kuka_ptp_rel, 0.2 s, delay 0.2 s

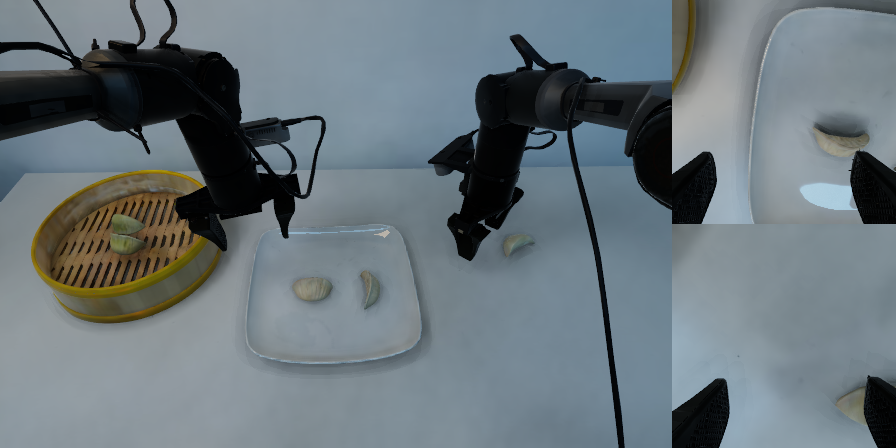R joints 11 125 -95 -3 66 -35, 417 -223 49, -3 -5 -100, 73 -69 1, 74. L joints -26 112 -88 -4 62 -34, 369 98 115, 10 -8 -99, 15 -99 9, 74. Camera -27 -13 513, 72 0 -70, -1 -100 -2

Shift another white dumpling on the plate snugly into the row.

R: PTP_REL {A1 -1.65, A2 0.13, A3 -0.05, A4 0.05, A5 -0.18, A6 0.69}
R: GRIP(74.6)
L: PTP_REL {A1 -1.15, A2 1.93, A3 -1.56, A4 -0.20, A5 0.26, A6 0.32}
L: GRIP(74.6)
